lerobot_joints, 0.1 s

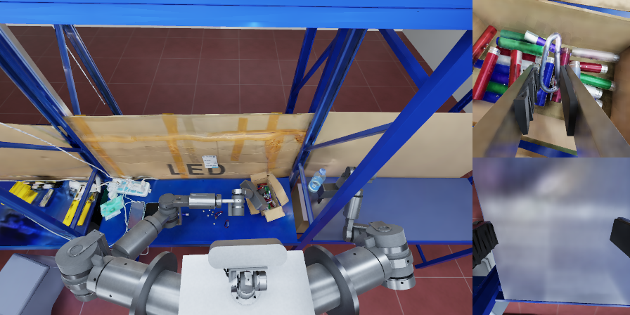R joints 121 -60 -71 -102 11 141 -7, 408 -523 75, -2 1 -100, 2 -100 -1, 96. L joints 27 99 4 -61 -46 54 -36, 450 -163 65, 27 -52 -81, -88 -47 0, 17. Camera -128 36 1299, 57 -4 -82, -4 -100 1
{"right_j1.pos": 120.7, "right_j2.pos": -60.3, "right_j3.pos": -71.1, "right_j4.pos": -102.5, "right_j5.pos": 11.0, "right_j6.pos": 140.9, "right_j7.pos": -7.5, "right_grip.pos": 100, "left_j1.pos": 26.6, "left_j2.pos": 99.0, "left_j3.pos": 4.2, "left_j4.pos": -60.7, "left_j5.pos": -46.3, "left_j6.pos": 54.0, "left_j7.pos": -36.0, "left_grip.pos": 18}

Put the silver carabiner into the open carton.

{"right_j1.pos": 120.7, "right_j2.pos": -60.3, "right_j3.pos": -71.1, "right_j4.pos": -102.5, "right_j5.pos": 11.0, "right_j6.pos": 140.9, "right_j7.pos": -7.5, "right_grip.pos": 100, "left_j1.pos": 26.9, "left_j2.pos": 99.0, "left_j3.pos": 5.3, "left_j4.pos": -59.9, "left_j5.pos": -46.3, "left_j6.pos": 52.8, "left_j7.pos": -36.2, "left_grip.pos": 14}
